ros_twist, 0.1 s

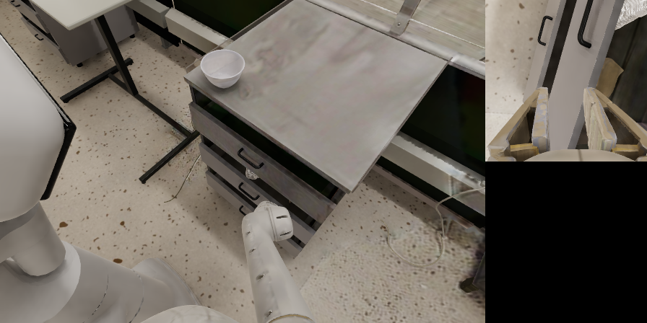R 482 -94 -295, 36 31 -88, 82 35 46, 36. Camera 199 -277 577, 36 38 -85, 72 -69 0

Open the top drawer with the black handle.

twist: {linear: {x: -0.035, y: 0.183, z: 0.271}, angular: {x: 0.17, y: -0.11, z: -0.31}}
gripper: {position: 0.036}
